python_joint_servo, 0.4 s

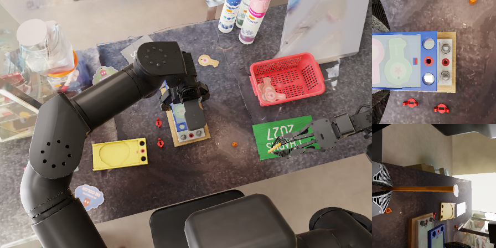R joints 51 -56 -45 -131 -39 7 78, 234 -229 124, -1 88 -48, 100 1 -1, 6. L joints -111 15 -116 -83 9 -27 -69, 446 -13 78, 0 0 -100, -1 100 0, 88. Camera 166 54 931, 25 -6 -97, -25 -97 0
right.servo_j([0.898, -0.973, -0.790, -2.289, -0.683, 0.120, 1.359])
right.gripper.move(0.006)
left.servo_j([-1.942, 0.267, -2.024, -1.446, 0.159, -0.464, -1.208])
left.gripper.move(0.088)

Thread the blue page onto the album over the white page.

right.gripper.move(0.000)
left.servo_j([-1.927, 0.299, -2.023, -1.578, 0.121, -0.364, -1.189])
left.gripper.move(0.070)
